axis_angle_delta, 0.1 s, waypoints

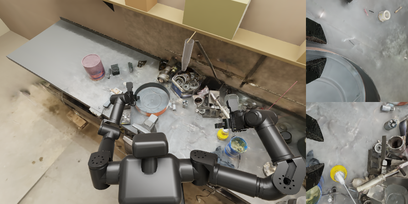R 279 -450 289, 31 0 -95, 0 -100 0, 46. L 701 133 19, 56 -8 -83, -1 -100 9, 31. Camera -146 -30 1287, 53 0 -85, -3 -100 -3

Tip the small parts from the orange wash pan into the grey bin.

right position: 0.0 0.0 0.0; rotation: -0.90 0.02 0.44 0.1; gripper: 4.7
left position: -1.0 0.0 3.0; rotation: 0.17 0.00 0.98 0.2; gripper: 3.1
